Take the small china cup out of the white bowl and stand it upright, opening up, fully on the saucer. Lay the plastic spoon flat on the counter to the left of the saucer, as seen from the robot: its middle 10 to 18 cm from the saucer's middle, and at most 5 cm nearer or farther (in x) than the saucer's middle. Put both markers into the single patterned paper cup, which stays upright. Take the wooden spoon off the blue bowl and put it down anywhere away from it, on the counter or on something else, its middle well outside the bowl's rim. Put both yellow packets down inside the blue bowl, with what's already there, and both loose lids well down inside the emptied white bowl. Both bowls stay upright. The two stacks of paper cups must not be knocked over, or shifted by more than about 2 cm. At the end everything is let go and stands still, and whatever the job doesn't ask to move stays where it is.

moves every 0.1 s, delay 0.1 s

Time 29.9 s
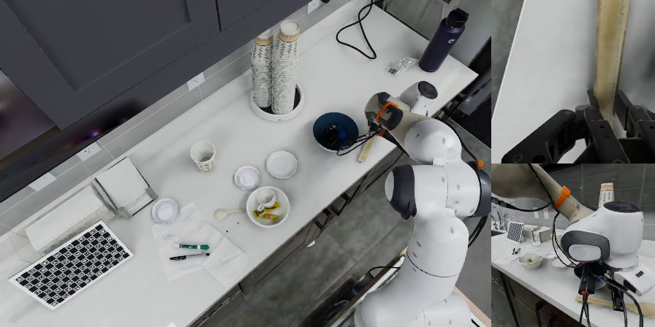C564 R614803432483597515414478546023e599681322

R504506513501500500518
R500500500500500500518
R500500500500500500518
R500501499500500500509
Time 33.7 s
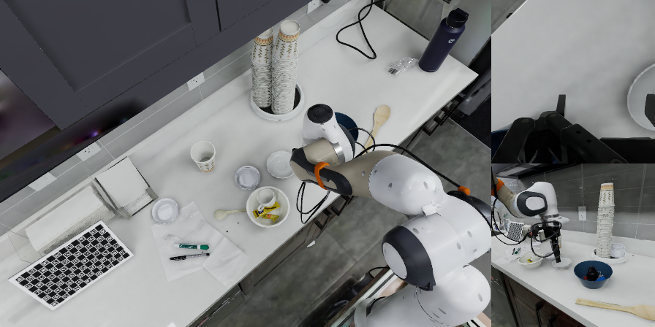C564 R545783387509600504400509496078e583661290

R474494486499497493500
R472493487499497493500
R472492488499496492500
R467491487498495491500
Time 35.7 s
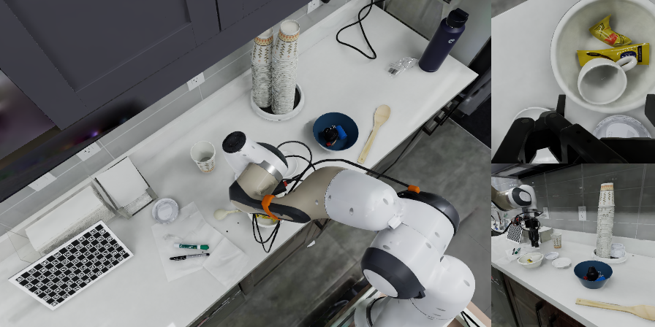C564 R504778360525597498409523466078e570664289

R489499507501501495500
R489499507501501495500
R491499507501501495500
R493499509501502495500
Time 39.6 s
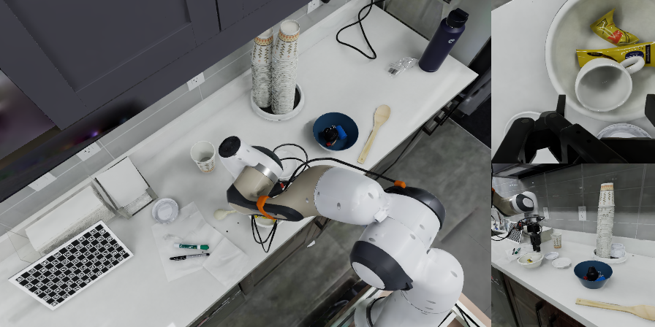C564 R506788361528596498410526466078e566667293

R501521501
R500518500
R501517499
R501515500
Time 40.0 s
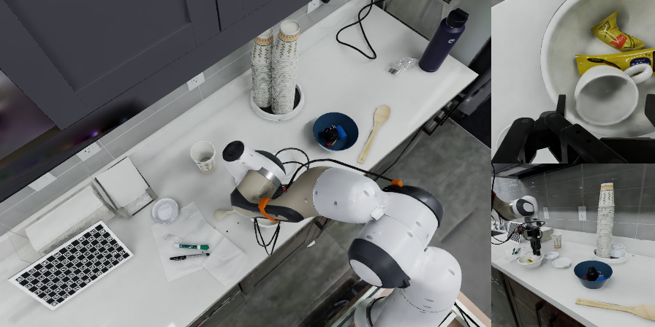C564 R507792360528596498410526465078e566667294

R500514501
R499510502
R498508504
R497506504
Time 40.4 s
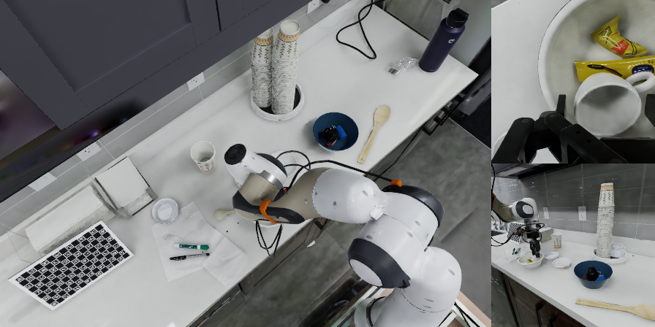C564 R507794359528596497410525465078e566667294

R497506505
R497506505500501501460
R497506505500501501460
R498506504500501500460
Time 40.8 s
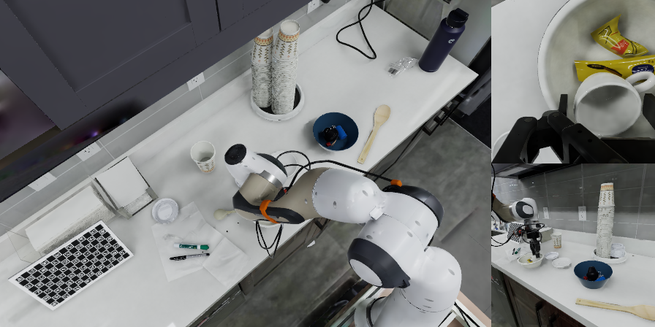C564 R507794359527596497410525465070e566667294

R498504503500500500460
R498504502500500500460
R498504502500500500460
R498503502
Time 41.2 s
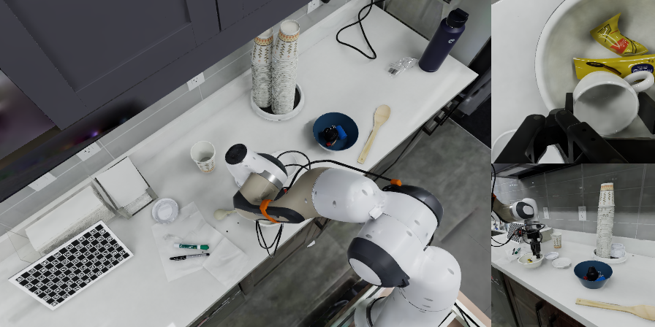C564 R507795360527596497409525465065e566668294

R498503502
R498503502
R498502501
R496490501
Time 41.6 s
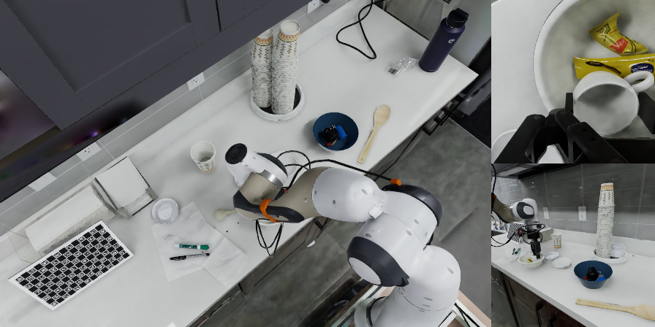C564 R507795360527596497409524465065e566668295

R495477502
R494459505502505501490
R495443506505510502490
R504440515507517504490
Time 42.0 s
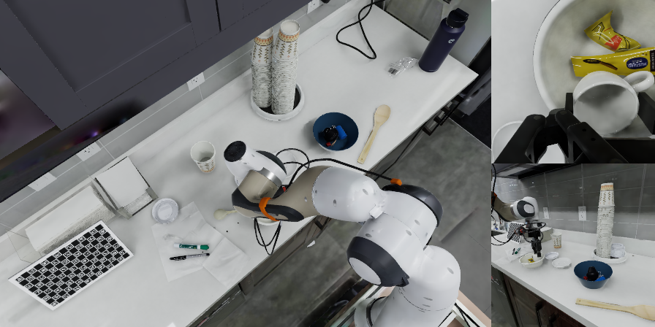C564 R505792362526597499409524467065e567667294

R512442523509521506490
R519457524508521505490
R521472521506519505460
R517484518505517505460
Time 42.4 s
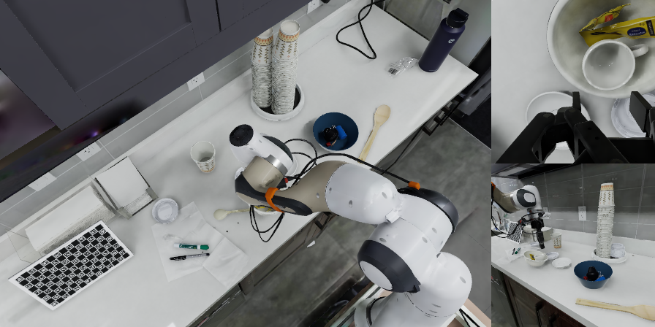C564 R509778373521598504403521488043e571664292

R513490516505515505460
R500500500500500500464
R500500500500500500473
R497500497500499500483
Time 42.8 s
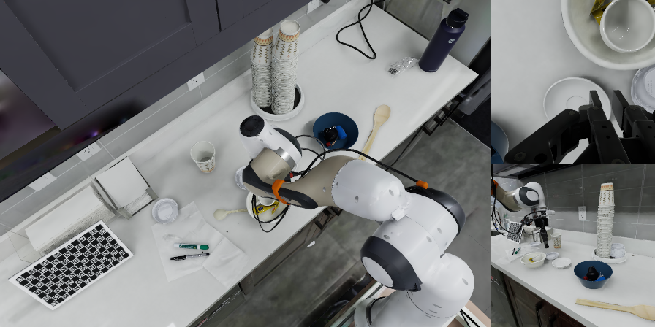C564 R511778377519598506402520496008e572664292

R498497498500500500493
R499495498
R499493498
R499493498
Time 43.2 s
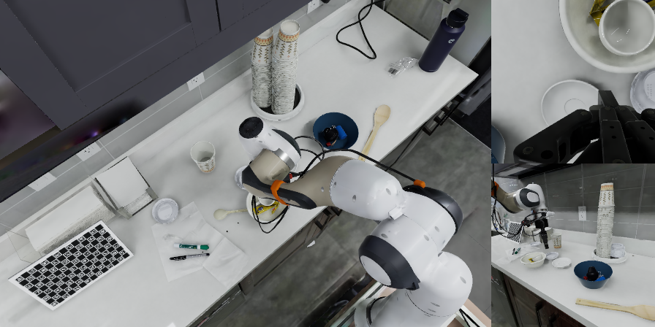C564 R511779378519598505402519495000e572665293

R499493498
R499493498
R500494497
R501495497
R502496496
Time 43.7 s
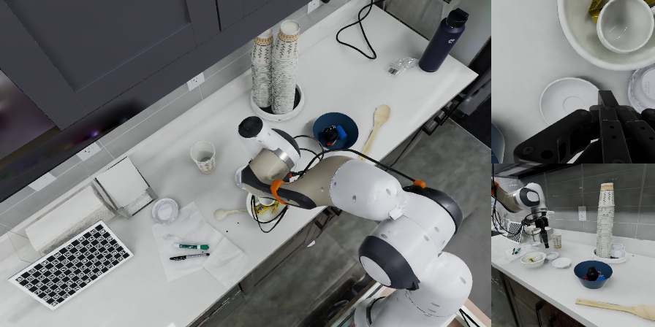C564 R511778378519598506402519495000e572665293

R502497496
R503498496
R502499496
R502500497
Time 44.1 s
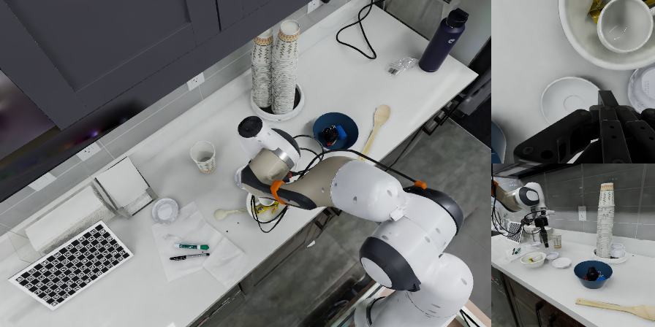C564 R511777378519598506402520495000e572664292

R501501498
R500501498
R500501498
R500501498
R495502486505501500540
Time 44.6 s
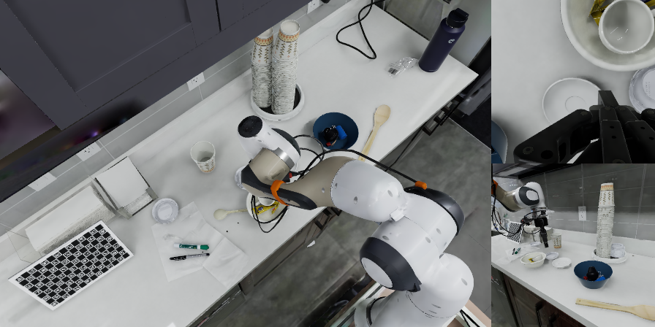C564 R511777377520598506402520495000e572664292

R490502473510503500540
R486501464515504501540
R487500462517503501540
R490499466516502501540
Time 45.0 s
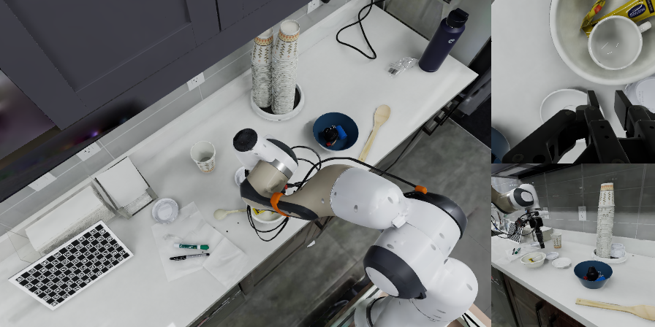C564 R508778370521597512402521500027e573662288

R493498473514502501540
R496498485511501502536
R496499490509500502527
R495499493509500502518
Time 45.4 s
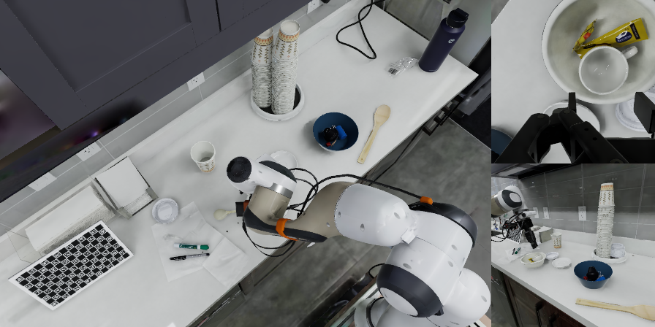C564 R506778360521595521402521506064e576660282

R494500493508500502508
R493500493508500502500
R492499493507499502500
R493499494507499501500
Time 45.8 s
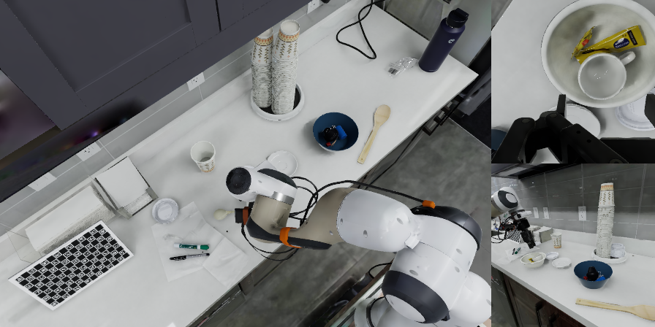C564 R505778357522594526402520508077e577659280

R492499495507499501500
R493499496507499502500
R494499499505499502500
R495499501504498502500
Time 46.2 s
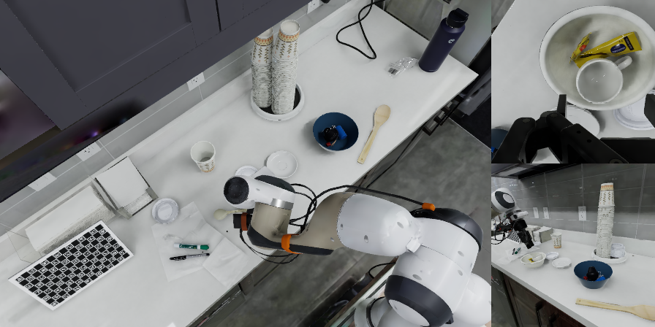C564 R505778355522593529403520510077e577659278

R495498503504498502500
R495499504503498501500
R495499504503498501500
R495499504503498501500
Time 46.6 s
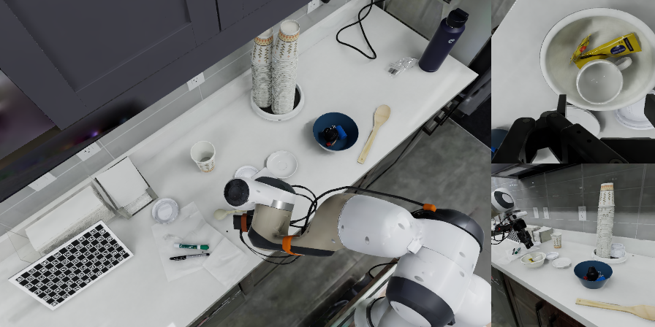C564 R505778354522593530402520510077e578659278

R495499503503498501500
R497500502
hold
hold
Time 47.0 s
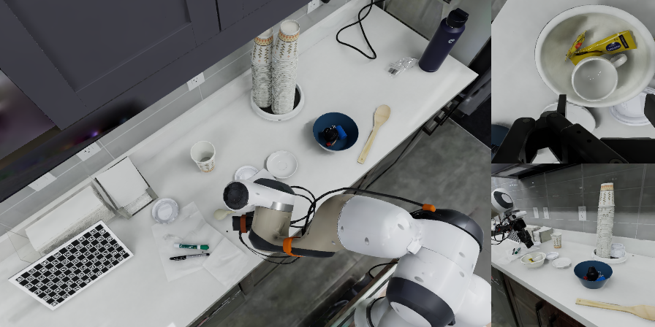C564 R503777355521592533402519509077e577659278

hold
hold
hold
hold
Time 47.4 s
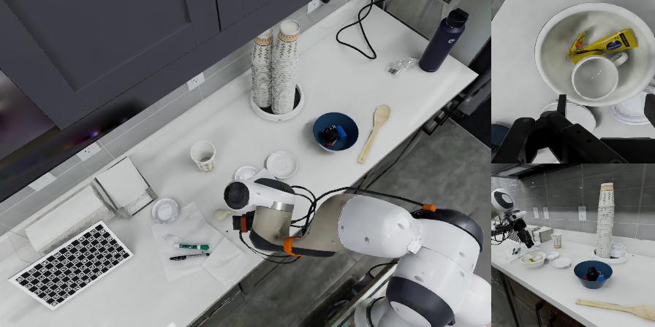C564 R503777355520592533402518509077e577659278

hold
R502511507499500500500
R504521514498499499500
R506532519497499499500
R506539521497499499500
R505537519497499499500
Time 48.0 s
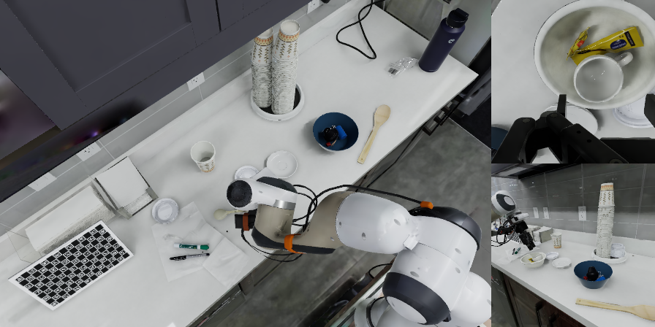C564 R505782358520592532402518509077e576659280

R503532515
R501525511
R500520509
R499517507
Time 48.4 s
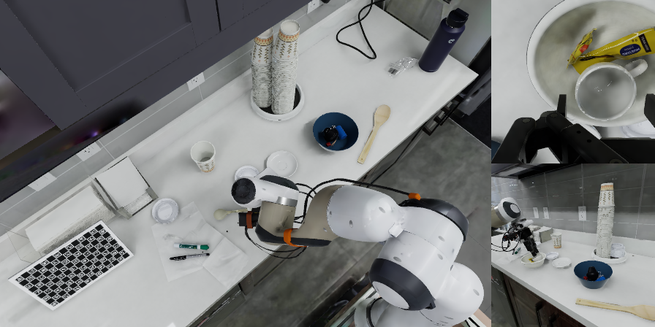C564 R507791361520593530402519508077e573662285

R500516506
R500515505
R500514504
R500511504
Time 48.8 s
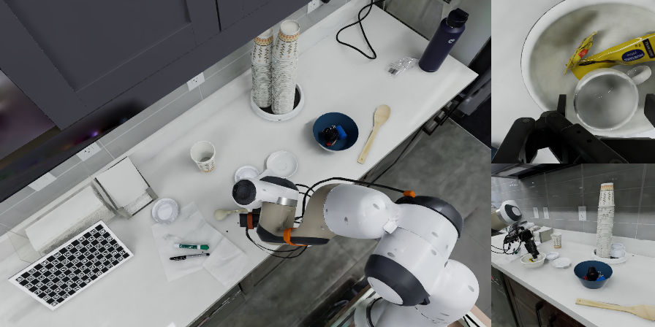C564 R507794361520593530402519507077e571663287

R500508504
R500506504
R500505504
R500504504500500499460
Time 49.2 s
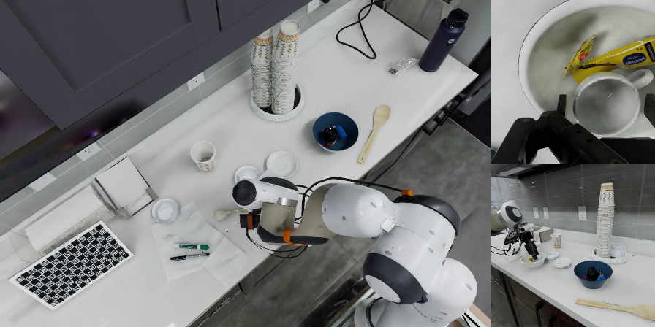C564 R507795361520593530402519508077e571663287

R499503503500500499460
R497501502500500499460
R497500501500500499460
R497500501500500500460
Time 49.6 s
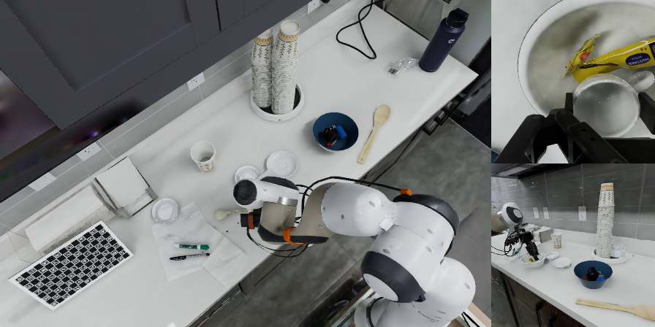C564 R508796362521593530402519508065e570663288

R498500501500500499460
hold
hold
hold
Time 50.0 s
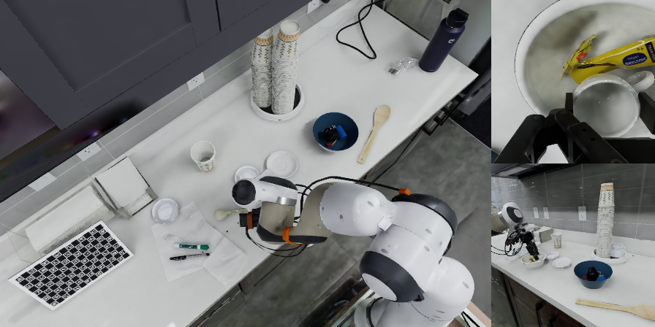C564 R507796362521593531402519508065e570664288

hold
R501489498
R499479496
R498462495499503502490
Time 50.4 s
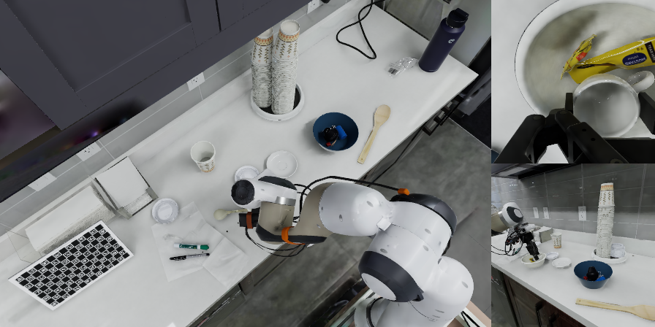C564 R507796363522593531402520508065e570663287

R498447493498505504490
R504443502495509508490
R511445512493511510490
R519459524492512511490
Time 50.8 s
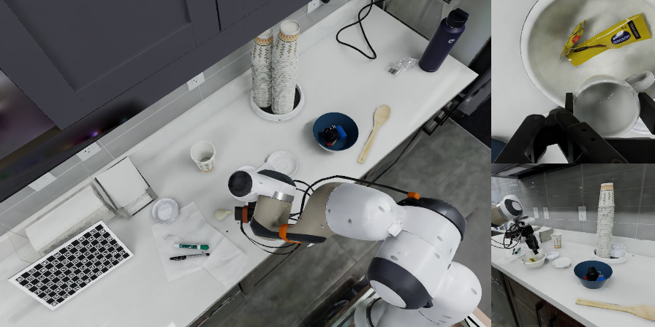C564 R505785364520594528402516515065e573662285

R524473534491513511490
R522485533492511509490
R520494534491511509490
R517499534491512509490
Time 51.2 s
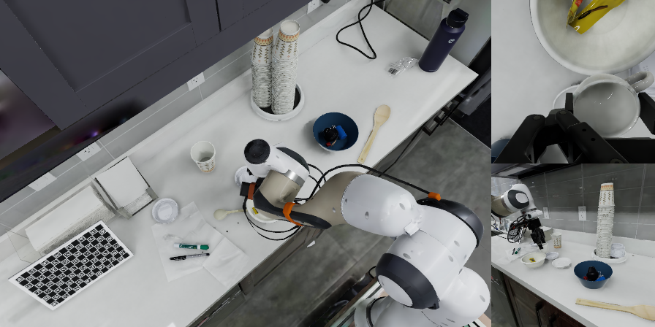C564 R512777374513597520405507529065e577660285

R513502532491511508490
R512505533491510508490
R510507531492509508490
R509507528492508507490
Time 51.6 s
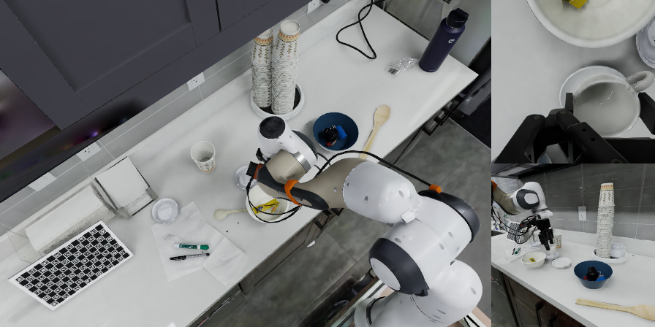C564 R517779384508599511409503541065e576662290

R507505525493507506490
R503502517495504505490
R501500513496503505490
R501500510496503505490
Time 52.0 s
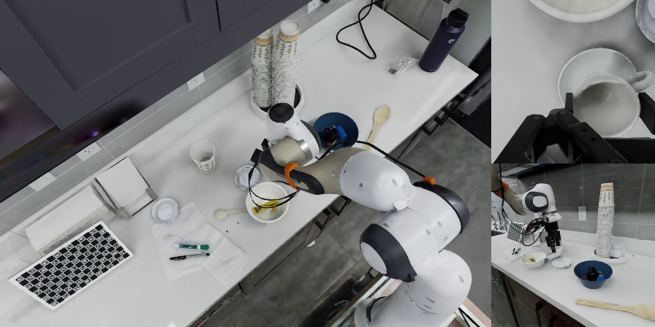C564 R520782391505600506413502549065e574665296

R502499508495503504490
R503499509496502504490
R503499509496502504490
R503500509496502505490
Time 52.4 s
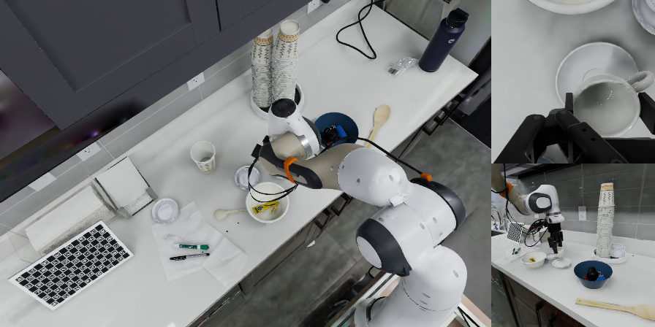C564 R521783394504600504415502552065e573667299

R503500508496502505490
R502498507497501504490
R501496504497500503490
R499495502498499503490
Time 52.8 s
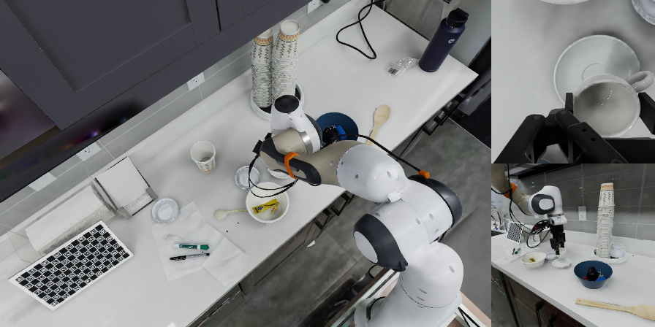C564 R522785396503600502417502555065e573668301

R499494500498499503490
R499494499498499504490
R499494499498499504490
R500494500498499503490
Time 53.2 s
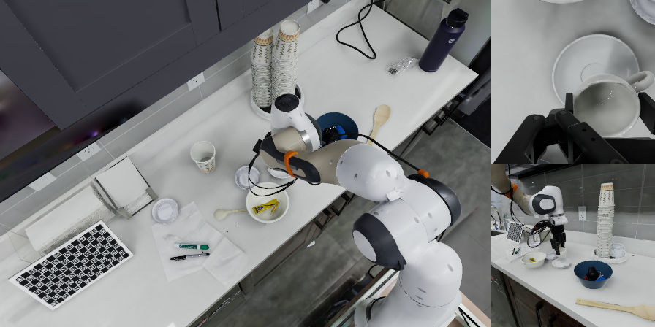C564 R521785396502600501417501555065e573668301

R501495499
R500497498
R499498497
R499499497
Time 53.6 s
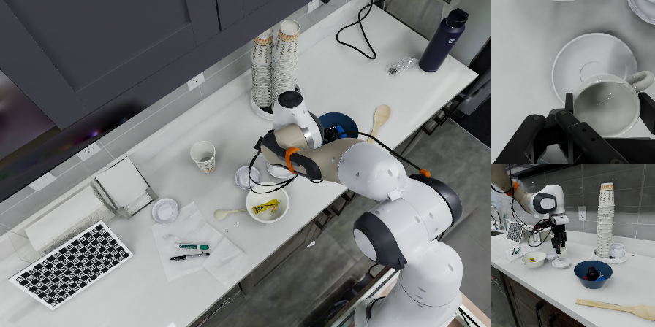C564 R522784397500600500416500555065e573668302

R500499497
R501498498
R501499498
R501499499
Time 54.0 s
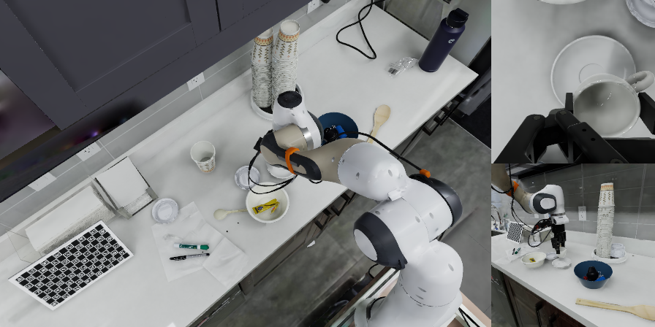C564 R521783397500600499416500554065e573668301

hold
R501500499
R501501498
R501501498
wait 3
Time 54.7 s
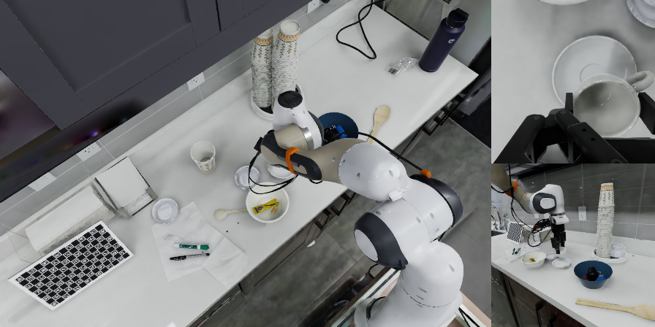C564 R521784396500600499416500554065e573668301

hold
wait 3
R500504502501505500490
R500507502501509500490
R500511502501515500490
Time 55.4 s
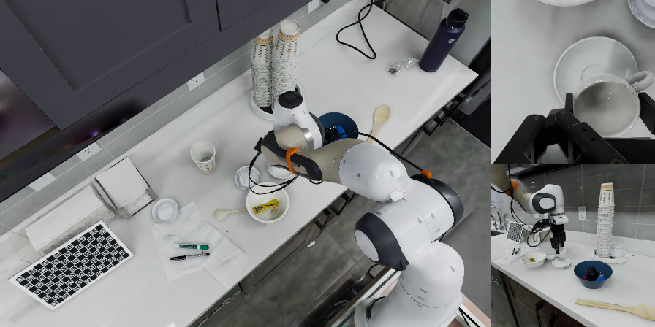C564 R522784396500600499417501555065e574668301

R499514504501518500490
R499516505502519500490
R498517506502518500490
R497521507502513500490
